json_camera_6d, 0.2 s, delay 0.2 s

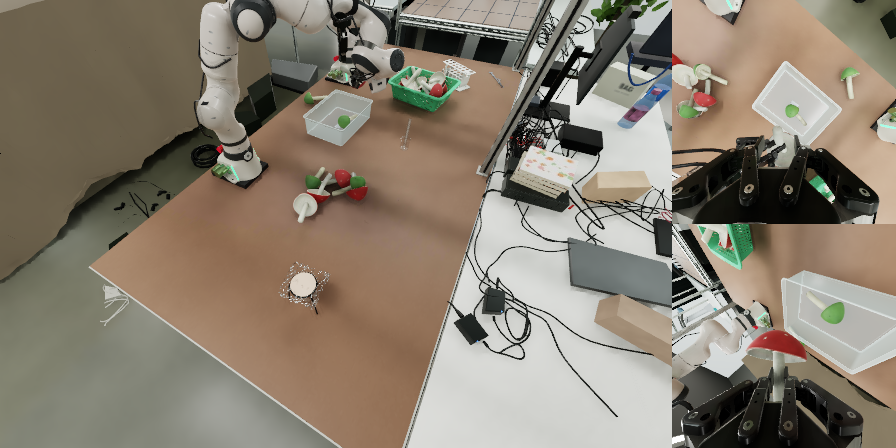R 78 -679 1216, -38 -34 86, -40 90 18, 19. L 29 -726 1156, 4 59 80, -11 -80 59, 52. Camera 874, -2 -59 -80
{"right": {"position": [0.078, -0.679, 1.216], "rotation": [0.833, 0.278, 0.479, -0.404, 0.897, 0.180], "gripper": 0.019}, "left": {"position": [0.029, -0.726, 1.156], "rotation": [-0.993, 0.111, -0.033, -0.109, -0.797, 0.594], "gripper": 0.052}}

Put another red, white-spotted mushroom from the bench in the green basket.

{"right": {"position": [0.078, -0.679, 1.216], "rotation": [0.832, 0.277, 0.481, -0.403, 0.898, 0.180], "gripper": 0.000}, "left": {"position": [0.034, -0.693, 1.192], "rotation": [-0.993, 0.114, -0.043, -0.116, -0.784, 0.609], "gripper": 0.052}}
